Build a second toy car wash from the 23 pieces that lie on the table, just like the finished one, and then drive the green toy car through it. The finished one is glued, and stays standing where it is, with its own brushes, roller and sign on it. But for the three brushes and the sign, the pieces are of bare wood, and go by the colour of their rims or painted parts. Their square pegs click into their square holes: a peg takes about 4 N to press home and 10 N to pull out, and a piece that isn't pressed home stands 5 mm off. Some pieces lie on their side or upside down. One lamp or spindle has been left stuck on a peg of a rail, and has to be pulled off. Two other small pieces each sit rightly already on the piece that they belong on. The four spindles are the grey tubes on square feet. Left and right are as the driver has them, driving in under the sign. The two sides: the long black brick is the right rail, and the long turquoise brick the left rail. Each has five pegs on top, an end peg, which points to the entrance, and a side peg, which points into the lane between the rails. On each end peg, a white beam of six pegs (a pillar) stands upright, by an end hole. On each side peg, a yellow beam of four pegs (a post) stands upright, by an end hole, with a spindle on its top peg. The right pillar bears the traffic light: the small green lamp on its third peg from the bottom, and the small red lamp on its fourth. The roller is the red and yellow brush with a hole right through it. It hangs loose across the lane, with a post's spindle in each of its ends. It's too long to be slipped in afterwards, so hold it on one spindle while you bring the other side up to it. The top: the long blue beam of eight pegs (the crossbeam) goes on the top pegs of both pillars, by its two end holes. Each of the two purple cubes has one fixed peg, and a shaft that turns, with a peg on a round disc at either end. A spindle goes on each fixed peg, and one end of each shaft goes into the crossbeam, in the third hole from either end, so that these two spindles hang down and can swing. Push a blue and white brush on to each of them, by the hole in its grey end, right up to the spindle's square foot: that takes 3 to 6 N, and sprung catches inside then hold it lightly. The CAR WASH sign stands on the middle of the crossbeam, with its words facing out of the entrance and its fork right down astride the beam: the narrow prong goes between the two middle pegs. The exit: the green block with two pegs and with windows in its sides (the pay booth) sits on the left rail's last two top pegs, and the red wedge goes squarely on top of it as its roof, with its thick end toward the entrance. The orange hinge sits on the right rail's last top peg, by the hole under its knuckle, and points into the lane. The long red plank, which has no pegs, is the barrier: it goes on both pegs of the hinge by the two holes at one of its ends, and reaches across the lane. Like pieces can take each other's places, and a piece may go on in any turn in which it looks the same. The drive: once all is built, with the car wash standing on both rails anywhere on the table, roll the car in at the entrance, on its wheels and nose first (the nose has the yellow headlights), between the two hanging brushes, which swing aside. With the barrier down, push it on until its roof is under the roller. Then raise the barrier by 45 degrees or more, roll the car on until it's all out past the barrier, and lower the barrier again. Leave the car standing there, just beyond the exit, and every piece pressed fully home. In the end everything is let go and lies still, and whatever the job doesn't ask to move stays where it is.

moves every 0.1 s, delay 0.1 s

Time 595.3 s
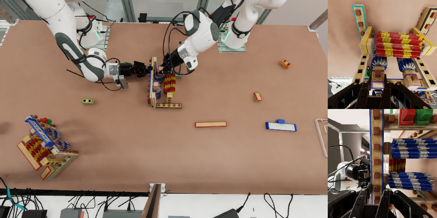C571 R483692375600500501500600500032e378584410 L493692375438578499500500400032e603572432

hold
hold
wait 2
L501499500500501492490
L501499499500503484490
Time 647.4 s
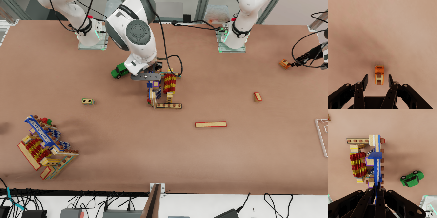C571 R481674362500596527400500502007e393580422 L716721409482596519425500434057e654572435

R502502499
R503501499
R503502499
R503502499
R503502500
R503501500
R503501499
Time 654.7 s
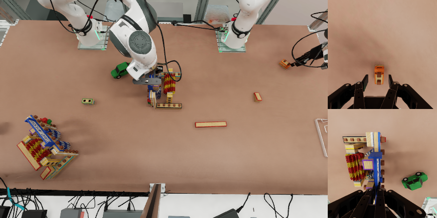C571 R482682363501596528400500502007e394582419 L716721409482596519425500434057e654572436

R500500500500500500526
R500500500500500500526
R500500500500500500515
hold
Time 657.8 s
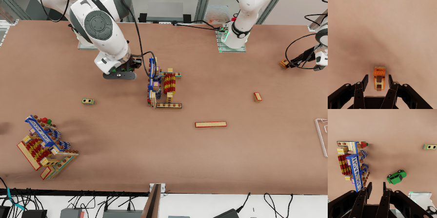C571 R455662358500596528400500501033e382572430 L714729412484597521425502434057e656574432

R461510509 L500511496
R461515509 L500510496
R468513508 L500510496
R472512508 L500510496
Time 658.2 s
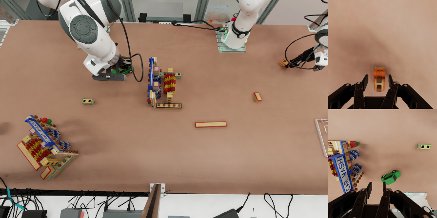C571 R444666358499596529400499501033e379569433 L714730412484597520425501434057e657575432

R477510507 L501509497
R481510507 L502507498
R483508507 L504503499
R486506506 L504500498
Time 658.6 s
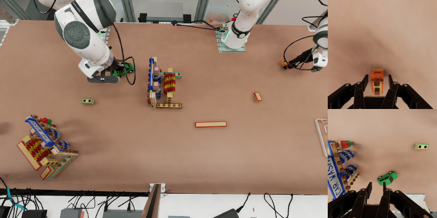C571 R439671358499596529400499501033e378569435 L713733411483596520424500435057e658576430

R488504506 L504498498
R489502505 L501498498
R489502505
R489502505 L498499501
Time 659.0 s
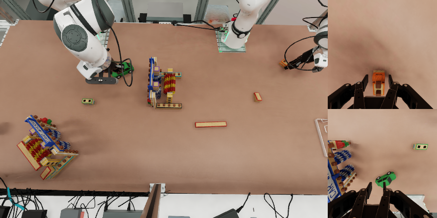C571 R436673359499596529400499501033e377568435 L715732410483597519424500435057e659576430

R489502505 L498499501
R491501505 L498499501
R493499505 L498499501
R495497505 L498499501
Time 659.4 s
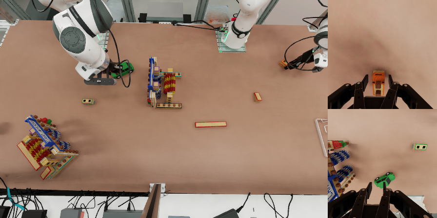C571 R435674359499596529400499501033e377568436 L714732410483597519424500435057e659576430

R496496505 L498499501
R497496505
R496497505
R497498503
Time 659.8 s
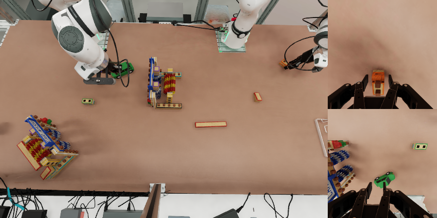C571 R434674359500596528400500502033e376568437 L714732411482596520424499435057e659576430

R498499502
hold
hold
R502501499
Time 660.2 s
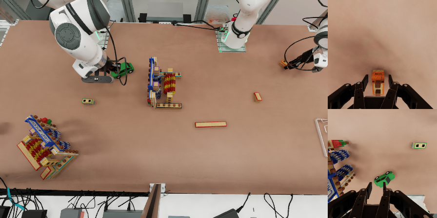C571 R433673360501596528400500502033e376567439 L714732411482596520424499435057e659576430

R502501499
R502501499
R502501499
R502501499
R502501499
R502501499
R501501499
R501501499
R502501499
R501501499
R501501499
R501501499
R502500499
R501500499
R501499499
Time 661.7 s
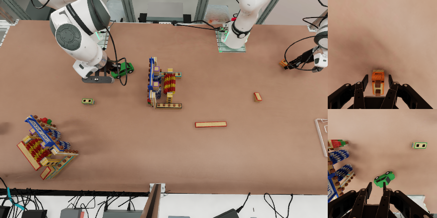C571 R434673360501596528400501502033e376567438 L714732411482596520424499435057e659576430

R501499499
R501499499
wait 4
L500500501500501499460
L500500501500501499460
L500500501500501499460
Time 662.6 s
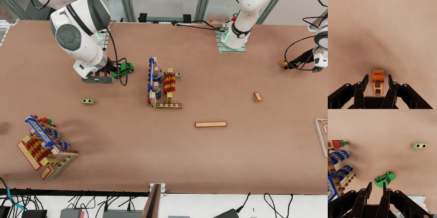C571 R434674360501596528400501502033e376567438 L714732411483596520424499435040e658576430

L500500501500501499460
L500500501500500500468
L500500501500500500468
L500500501500500499468
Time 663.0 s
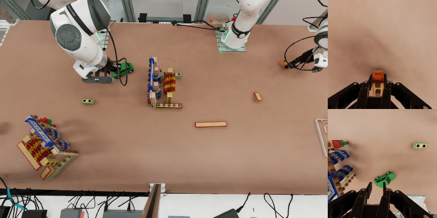C571 R434674360501596528400501502033e376567438 L714732411483596520424499435032e658576430

hold
hold
hold
L502500500
R488508496499500500540 L502489500
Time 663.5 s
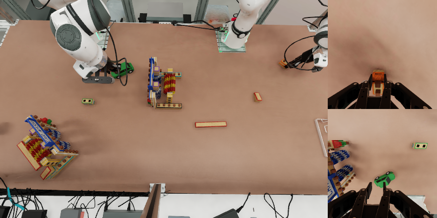C571 R434674360501596528400501502033e376567438 L714732411483597519424499435032e658575431

R477517492497500500540 L501478500500501500490
R465525488495500500540 L499468500
R457532486494500501540 L490461494501503500490
R452534487493500501528 L482458488501504500490
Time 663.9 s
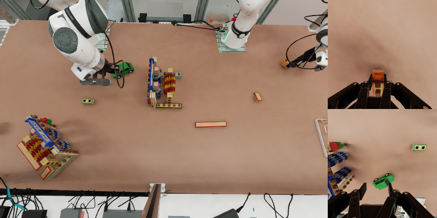C571 R428678357502596526400502503073e375567437 L714726410484597518423499436032e655573434

R452533488492500502515 L475458482502504500490
R463524492493499502500 L479470486502503501490
R464522493493499502500 L481475482502503501490
R463522493493499502500 L482478478502503501490
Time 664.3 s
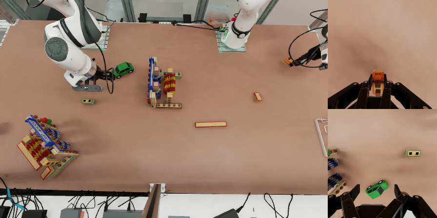C571 R418686353502597522400502503088e373567437 L708716403485597518421499439032e648569440

R458526491492499502500 L481478471503504500490
R463521494494499502500 L486483476503503500490
R462522494494499502500 L484485474503504500490
R461523492493498502500 L482487472503504500490
